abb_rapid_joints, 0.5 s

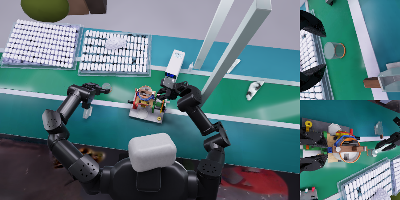R joints -42 -25 40 -98 9 53 69, 516 -32 185, 15 59 -79, 98 -21 3, 18. L joints -69 54 -84 -67 -104 -39 6, 593 366 82, 47 -18 -87, 36 93 0, 76. Camera 49 -5 1389, 34 2 -94, 5 -100 0
T_ROB_R: MoveAbsJ [-41.5,-25.0,39.7,-98.4,8.7,53.3,69.2], vmax, fine, tool0;
T_ROB_R: g_MoveTo 18.5;
T_ROB_L: MoveAbsJ [-68.6,53.5,-84.3,-66.9,-104.3,-39.1,6.3], vmax, fine, tool0;
T_ROB_L: g_MoveTo 76.3;

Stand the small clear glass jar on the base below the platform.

T_ROB_R: g_MoveTo 18.9;
T_ROB_L: MoveAbsJ [-66.8,50.7,-84.6,-62.4,-105.5,-35.2,7.5], vmax, fine, tool0;
T_ROB_L: g_MoveTo 76.4;
